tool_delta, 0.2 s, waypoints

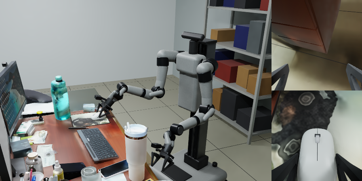R -252 802 1718, -65 71 -28, -39 0 92, 57. L 124 931 1304, -49 67 -55, -60 20 77, 89. Base. Camera 828, 0 34 94, 100 0 0

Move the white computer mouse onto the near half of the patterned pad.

R500500500500500500533 B500500500
